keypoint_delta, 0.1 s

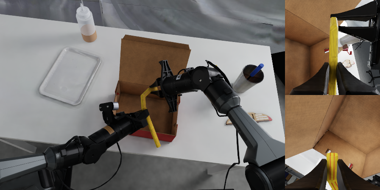R 73 657 323, -52 82 25, 21 41 -89, 13. L 34 664 237, 71 37 60, 59 -78 -21, 10. Camera 851, 4 91 41, 100 -5 0

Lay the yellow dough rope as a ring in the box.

R511511498505510481492493501 L500499499489510509501494503
